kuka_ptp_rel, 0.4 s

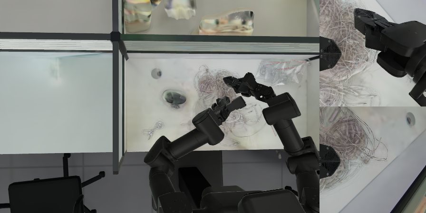R joints -20 -30 29 -108 -2 61 42, 497 -103 61, 35 50 -79, 82 -58 0, 0. L joints -21 11 -47 -115 17 80 -5, 391 -103 63, 36 -51 -79, -82 -57 0, 0. Camera 378 314 1162, -2 -6 -100, -1 -100 6

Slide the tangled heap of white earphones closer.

R: PTP_REL {A1 0.47, A2 -0.45, A3 -0.34, A4 1.05, A5 -0.05, A6 -1.62, A7 0.18}
L: PTP_REL {A1 0.11, A2 -0.70, A3 -0.62, A4 1.47, A5 -0.45, A6 -1.03, A7 0.28}
